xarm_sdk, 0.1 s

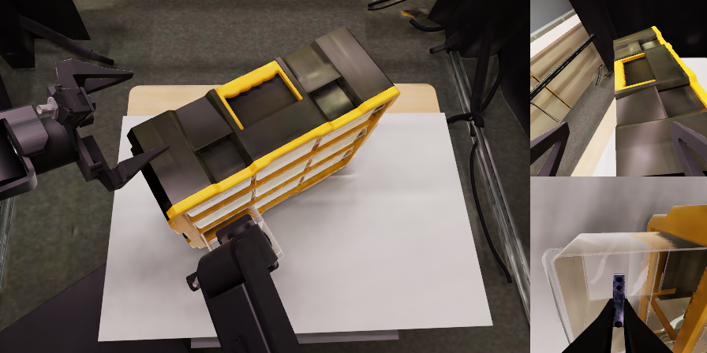R 455 42 104, 4 16 -99, 6 98 17, 10. L 426 223 375, 94 1 -35, -11 -94 -31, 99. Camera 412 -41 776, 22 25 -94, 82 -58 4
right.set_servo_cartesian([455.1, 42.1, 103.5, 170.4, 1.4, 176.2])
right.set_gripper_position(81)
left.set_servo_cartesian([426.4, 222.9, 374.9, -138.5, -62.1, -44.4])
left.set_gripper_position(844)

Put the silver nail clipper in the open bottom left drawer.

right.set_servo_cartesian([453.6, 43.6, 69.8, 171.2, 0.4, 176.1])
right.set_gripper_position(0)
